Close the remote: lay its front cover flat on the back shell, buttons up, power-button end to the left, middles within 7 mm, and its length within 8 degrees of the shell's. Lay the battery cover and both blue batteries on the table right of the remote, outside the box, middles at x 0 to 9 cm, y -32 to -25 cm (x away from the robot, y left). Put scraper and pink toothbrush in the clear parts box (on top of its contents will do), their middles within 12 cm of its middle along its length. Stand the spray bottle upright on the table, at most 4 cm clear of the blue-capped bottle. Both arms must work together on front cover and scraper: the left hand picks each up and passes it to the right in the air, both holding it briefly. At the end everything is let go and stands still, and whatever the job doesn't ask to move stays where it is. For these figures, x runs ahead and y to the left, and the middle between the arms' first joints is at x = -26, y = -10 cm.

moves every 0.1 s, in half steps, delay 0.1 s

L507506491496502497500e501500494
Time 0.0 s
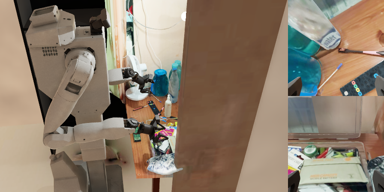C534 R534790582592538513514502401089e376778564 L517790705577562513482540410089e369781687

L523522469491502491500e503502482
L541544437481502481500e505504464
L552558408469500473500e510506447
L554560403462492470500e511506439
L547558410458484470500e513504437
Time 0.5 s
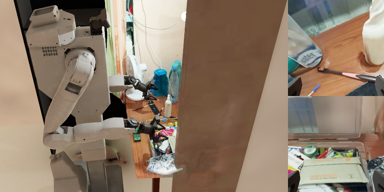C534 R534790582592538513514502401089e376778564 L526798690587549503488527405089e370782681

L537552425459480476500e514502443
L524546447466478483500e513502453
L512530469479484491500e508500471
L505512491492494497500e506500489
L503500505
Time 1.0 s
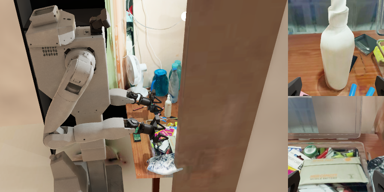C534 R534790582592538513514502401089e376778564 L532808673594534504504499400089e373782669

L503500510
L501500508
L501500506
L501500506
L499502504
hold
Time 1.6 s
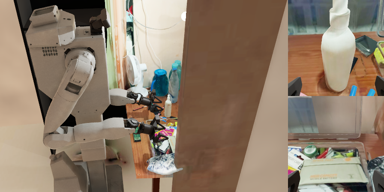C534 R534790582592538513514502401089e376778564 L533808674594534504505499400089e373782669

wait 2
L512504502500498500488
L526510502500500500488
L540514502500500500495
L542510500e541514522
L535506499e533510525
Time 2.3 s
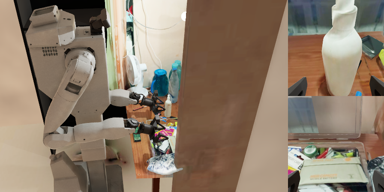C534 R534790582592538513514502401089e376778564 L538810675594535506506500400077e377784670

L527504496
L522506501
L520508501
L518506501
L516502500e516504518
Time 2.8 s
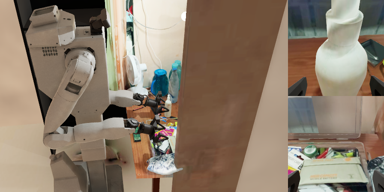C534 R534790582592538513514502401089e376778564 L543812675594534505506500400077e384785672

L514504498e515504520
L516504500
L514504502
L508502499500500500460
L504500499500500500460
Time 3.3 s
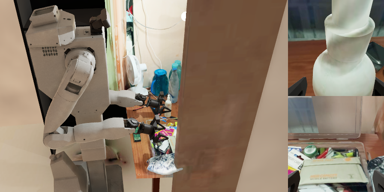C534 R534790582592538513514502401089e376778564 L547813675594534505506500400069e387786675

L500500498500500500460
L500500498498500500460
L500500498498500500467
L501500496500500500468
L500502498500500500468
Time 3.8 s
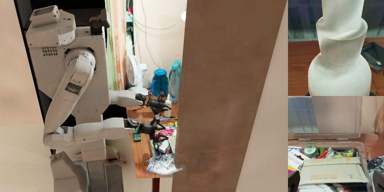C534 R534790582592538513514502401089e376778564 L547813676594534506506500400034e387786675

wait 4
L500494500
L500486500
L500476500
L502468502
L504468513500492498490
L505472523500486498490
L509478534498478498490e514502486
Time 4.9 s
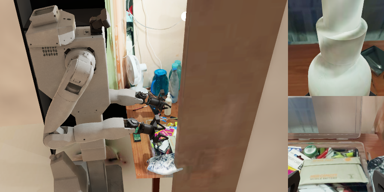C534 R534790582592538513514502401089e376778564 L547809677593535509509500400034e388786674

L514480542498472498490e520502485
L519486553500468498490
L520490557498466498490
L522494558498464498490
L522494556498462498490e549502483
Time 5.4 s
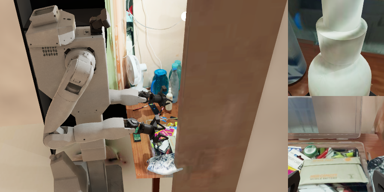C534 R534790582592538513514502401089e376778564 L550808691587535534536500407034e394787668

L521494552498466498490e548504501
L523492554501470496490
L517498551502474498490
L513506538500478498490e535502507
L511512510498488498490e521502521
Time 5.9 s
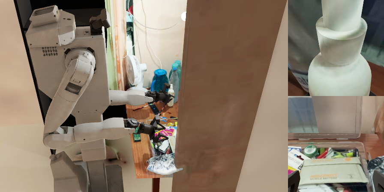C534 R534790582592538513514502401089e376778564 L553809705573535558562500422034e404787665

L509514505
L504512517
L500512512
L501506504
L502506502
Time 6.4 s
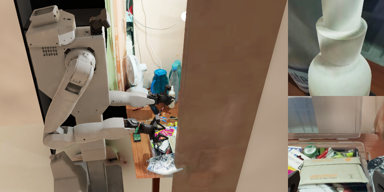C534 R534790582592538513514502401089e376778564 L554813706572535560564499423034e407787667

L500504502502498500526e502502516
L500504502500500500526e500502516
L499502504500502500522
L499500506
L499500504
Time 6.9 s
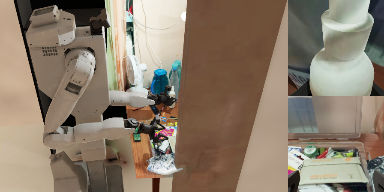C534 R534790582592538513514502401089e376778564 L555813705572535560564499424057e407787669

L497498504
hold
L491492495
L482484485500504500500
L469476477500506500500
L462474472500508500500
L455466475502510500483
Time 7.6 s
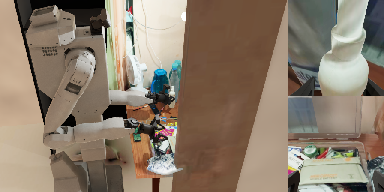C534 R534790582592538513514502401089e376778564 L551809703574534559563498422057e402787669

L450460481502512500483
L449452493502516500493
L450450499500518500500
L451448503500520500500
L451448505502524500500
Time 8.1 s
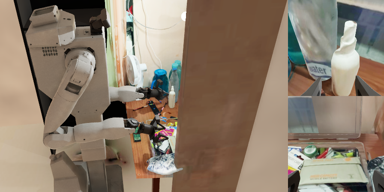C534 R534790582592538513514502401089e376778564 L540797700581533548551498414041e388786675

L450446509502524498500
L448446511502524498500
L450448507502526500500
L451448503502526500500
L453450505504524499500
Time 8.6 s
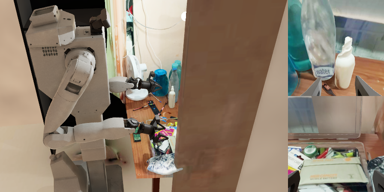C534 R534790582592538513514502401089e376778564 L529783701590532529531498405041e373782690

L457454504502522498500
L464466501502518500500
L471474502502514500500
L484488498500508502500
L492498497
